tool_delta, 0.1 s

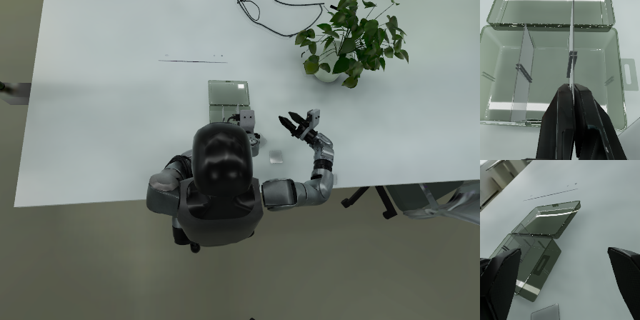R 299 806 393, -66 21 72, 70 50 50, 67. L 133 847 370, -8 65 75, 100 4 8, 1. Camera 926, 15 95 26, 99 -16 0

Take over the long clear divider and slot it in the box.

R500500500500500500501 L499499502500500500499
